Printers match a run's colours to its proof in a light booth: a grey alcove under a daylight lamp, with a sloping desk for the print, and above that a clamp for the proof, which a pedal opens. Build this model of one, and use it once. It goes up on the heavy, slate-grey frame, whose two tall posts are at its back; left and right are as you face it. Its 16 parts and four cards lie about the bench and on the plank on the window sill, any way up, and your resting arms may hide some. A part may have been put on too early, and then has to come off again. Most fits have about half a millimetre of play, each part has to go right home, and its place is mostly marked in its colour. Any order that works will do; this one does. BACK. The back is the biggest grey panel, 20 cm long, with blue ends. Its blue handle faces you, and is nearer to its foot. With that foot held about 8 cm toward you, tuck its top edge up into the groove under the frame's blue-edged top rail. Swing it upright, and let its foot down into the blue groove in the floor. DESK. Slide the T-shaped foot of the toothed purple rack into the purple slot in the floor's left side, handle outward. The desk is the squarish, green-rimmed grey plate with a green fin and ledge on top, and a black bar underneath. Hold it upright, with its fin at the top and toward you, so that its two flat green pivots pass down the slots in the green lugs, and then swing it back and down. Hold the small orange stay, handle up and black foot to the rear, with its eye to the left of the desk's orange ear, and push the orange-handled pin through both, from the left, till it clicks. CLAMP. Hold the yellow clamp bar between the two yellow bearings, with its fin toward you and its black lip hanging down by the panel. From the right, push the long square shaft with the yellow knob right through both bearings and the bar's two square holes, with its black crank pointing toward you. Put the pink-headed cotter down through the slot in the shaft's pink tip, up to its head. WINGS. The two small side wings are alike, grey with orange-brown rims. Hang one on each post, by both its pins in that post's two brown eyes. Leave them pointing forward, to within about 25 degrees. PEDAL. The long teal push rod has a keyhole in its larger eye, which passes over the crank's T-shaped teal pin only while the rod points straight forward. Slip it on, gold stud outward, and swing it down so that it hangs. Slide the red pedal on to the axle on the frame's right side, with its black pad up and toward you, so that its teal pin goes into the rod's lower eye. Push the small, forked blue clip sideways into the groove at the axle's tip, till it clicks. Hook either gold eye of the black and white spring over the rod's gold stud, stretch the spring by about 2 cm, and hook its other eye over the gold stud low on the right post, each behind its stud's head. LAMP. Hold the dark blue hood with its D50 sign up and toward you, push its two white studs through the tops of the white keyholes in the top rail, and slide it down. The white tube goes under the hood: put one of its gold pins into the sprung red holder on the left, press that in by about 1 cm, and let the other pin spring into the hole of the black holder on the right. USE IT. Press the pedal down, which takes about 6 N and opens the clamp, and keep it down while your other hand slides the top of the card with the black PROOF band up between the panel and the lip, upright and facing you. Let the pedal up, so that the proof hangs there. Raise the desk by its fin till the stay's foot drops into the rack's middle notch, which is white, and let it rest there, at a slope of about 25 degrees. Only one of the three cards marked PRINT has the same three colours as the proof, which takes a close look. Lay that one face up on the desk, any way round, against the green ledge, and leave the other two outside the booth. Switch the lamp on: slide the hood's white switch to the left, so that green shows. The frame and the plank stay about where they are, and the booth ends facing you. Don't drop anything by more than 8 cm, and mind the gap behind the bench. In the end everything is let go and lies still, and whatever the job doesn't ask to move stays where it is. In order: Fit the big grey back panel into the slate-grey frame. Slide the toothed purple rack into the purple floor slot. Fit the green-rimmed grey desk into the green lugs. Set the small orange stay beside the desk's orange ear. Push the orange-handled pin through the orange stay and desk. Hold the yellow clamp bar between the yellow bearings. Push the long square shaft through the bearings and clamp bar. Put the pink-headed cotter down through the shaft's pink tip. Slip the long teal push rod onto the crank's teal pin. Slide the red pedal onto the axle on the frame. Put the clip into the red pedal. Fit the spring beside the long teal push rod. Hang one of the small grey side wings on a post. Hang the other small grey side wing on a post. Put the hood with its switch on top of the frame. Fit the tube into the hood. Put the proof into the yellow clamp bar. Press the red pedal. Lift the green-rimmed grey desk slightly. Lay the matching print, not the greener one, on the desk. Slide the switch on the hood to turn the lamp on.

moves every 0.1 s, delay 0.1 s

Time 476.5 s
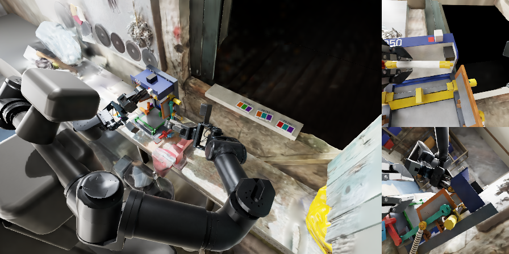C551 R477666392415512551547560565028e528628286 L451647429575457551519587545013e342649417

L496503503
L497502503
L497501503
L496501503499499499490
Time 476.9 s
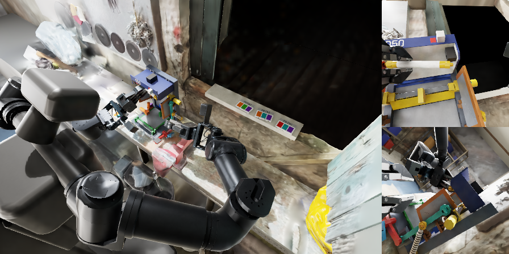C551 R477666392415512551547560565028e528628286 L451647430575457551519587545013e339650415

L496500503e494503494
L497500503e493503494
L496500503499500499490
L496500504
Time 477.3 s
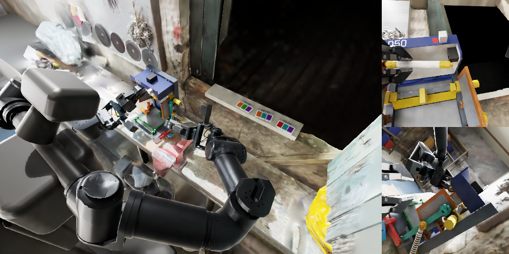C551 R477666392415512551547560565028e528628286 L450647430574457551520588544013e338651414

L496500504499499499490
L496500503
L496500503499499499490
L496500503499500498490
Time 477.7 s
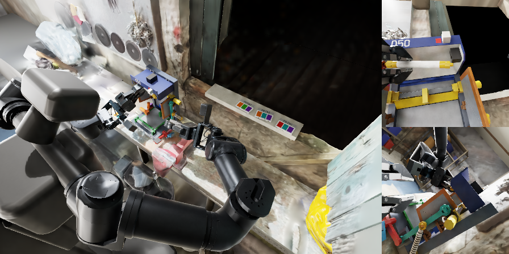C551 R477666392415512551547560565028e528628286 L449647431574457552521588543013e336650414

L497500503
L498500503
L498500503
L498501503
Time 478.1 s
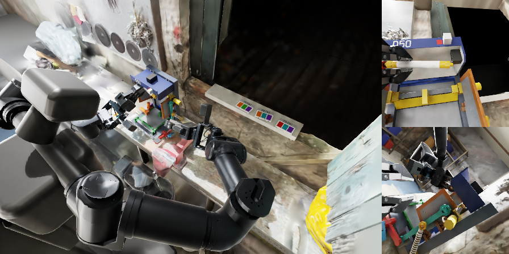C551 R477666392415512551547560565028e528628286 L448647431573456552523588542013e336650413

L498501503
L498500503
L498500503
L498501503
L497501503499497500490
L497501504499496500490
L497501503
L498501502
hold
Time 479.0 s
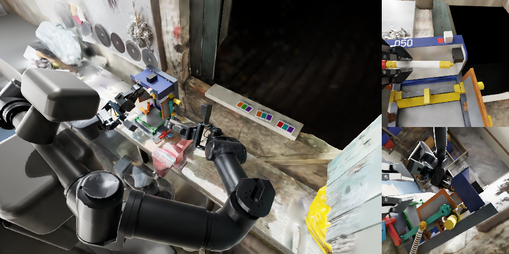C551 R477666392415512551547560565028e528628286 L448647432572456554522588542013e337651413

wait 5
L500499501498499497490
L500498501495498494490
L499498501493498493490
L499498501493498493490
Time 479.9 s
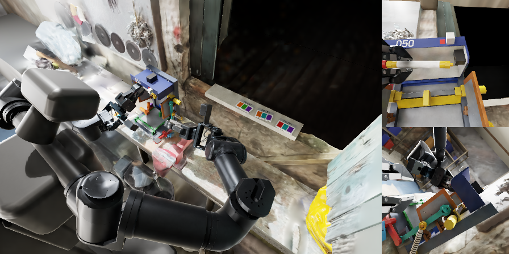C551 R477666392415512551547560565028e528628286 L448647432568455557526588539013e338653412

L499499501496498496490
Le499505494
Le497503496
hold
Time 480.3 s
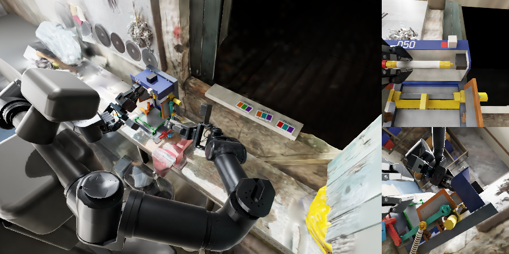C551 R477666392415512551547560565028e528628286 L448646432565454561530589535013e339656410

hold
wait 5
L500500499
L501500498
L502500497
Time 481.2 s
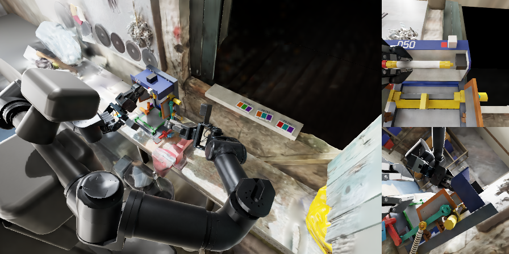C551 R477666392415512551547560565028e528628286 L447646432565454561529589535013e339657409

L503500498e499506494
L503499498e499506493
L502501498
L502500497
